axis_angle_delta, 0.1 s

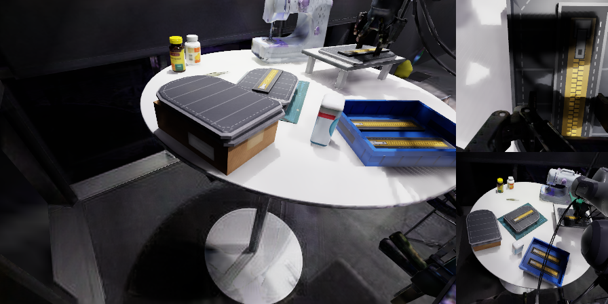R 671 -264 99, 0 0 -100, 99 -13 0, 62. Camera 289 508 273, 64 -44 -63, -54 -84 4

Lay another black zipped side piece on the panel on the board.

position: 0.8 -0.2 -0.2; rotation: -0.18 0.54 0.82 0.5; gripper: 6.2
